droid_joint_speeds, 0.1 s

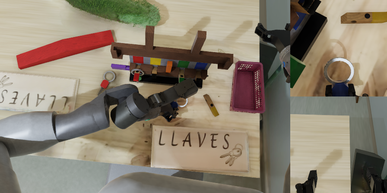R joints 13 17 -5 -104 21 60 -4, 578 -238 173, 83 9 -56, 13 -99 3, 72. L joints -31 38 68 -113 -62 53 21, 341 0 21, 33 -45 -83, -81 -59 1, 22. Camera 130 53 841, 27 5 -96, 17 -99 0

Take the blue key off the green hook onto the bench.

[0.00, 0.00, 0.00, 0.00, 0.00, 0.00, 0.00, 0.00, -0.05, 0.00, 0.07, 0.03, -0.01, -0.02, 0.00, 0.50]
